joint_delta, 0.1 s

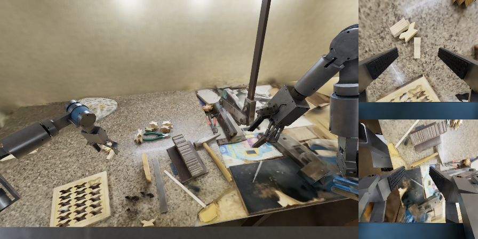R joints 162 -69 -106 -89 58 138 -53, 436 -270 327, 14 19 -97, 99 0 14, 59. L joints -128 -67 143 -77 -39 81 -29, 565 369 49, 14 -2 -99, -17 -99 0, 91. Torso joints 304. Base. Camera 50 -4 806, 71 0 -71, 0 -100 0

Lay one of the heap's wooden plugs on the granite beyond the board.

R500500500500500500500501 L500500501500501500499502
